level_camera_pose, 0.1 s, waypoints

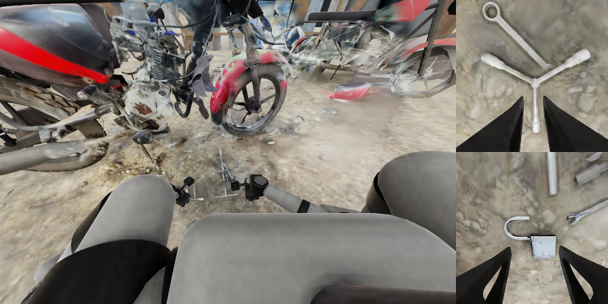R 121 686 333, -1 100 -1, 0 1 100, 63. L -241 707 313, 14 97 22, 87 -1 -50, 25. Base. Camera 747, 0 72 70, 100 0 0
R530672333499600499500501600063 L440677328514597522587499450025 B500500500

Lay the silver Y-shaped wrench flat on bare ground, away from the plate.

R534673336500600498502502600064 L440677328514597521587498450026
